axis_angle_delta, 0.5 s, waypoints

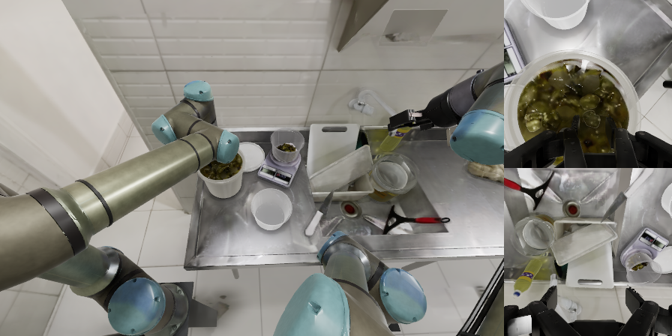R 378 -392 428, 50 -1 -86, -1 100 -2, 88. L 466 181 186, -1 0 -100, -64 77 0, 37. Camera -50 52 828, 60 -2 -80, -3 -100 0

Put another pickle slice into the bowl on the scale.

left position: 0.0 0.0 -2.6; rotation: 0.00 0.00 -1.00 1.5; gripper: 4.1
